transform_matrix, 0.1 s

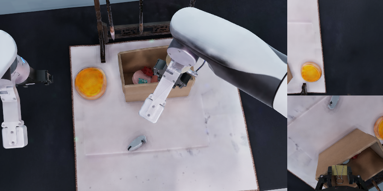R 516 -28 173, 11 10 -99, 51 85 14, 34. L 513 297 198, 22 0 -97, -5 100 -1, 44. Camera 170 48 999, 35 -1 -94, -4 -100 0
right matrix: -0.856 0.506 0.106 0.516 0.515 0.851 0.100 -0.028 -0.039 0.140 -0.989 0.173; gripper: 0.034
left matrix: -0.973 -0.054 0.224 0.513 -0.055 0.998 0.004 0.297 -0.224 -0.008 -0.974 0.198; gripper: 0.044

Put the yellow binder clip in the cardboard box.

right matrix: -0.924 0.362 0.122 0.548 0.375 0.919 0.117 -0.029 -0.070 0.154 -0.986 0.169; gripper: 0.000
left matrix: -0.973 -0.054 0.224 0.513 -0.055 0.998 0.004 0.297 -0.224 -0.008 -0.975 0.198
